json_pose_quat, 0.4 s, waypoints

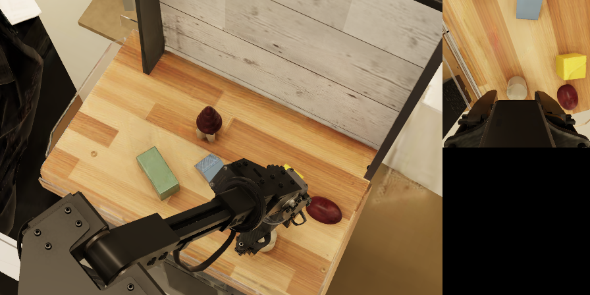R 226 -86 51, -1 1 -100, 94 -34 -1, 46. Camera 6 -139 864, 33 17 -93, 47 -88 0
{"arm": {"position": [0.226, -0.086, 0.051], "rotation": [0.005, -0.819, -0.574, 0.002], "gripper": 0.046}}

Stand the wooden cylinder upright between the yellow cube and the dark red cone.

{"arm": {"position": [0.226, -0.084, 0.026], "rotation": [0.013, -0.819, -0.574, 0.005], "gripper": 0.047}}
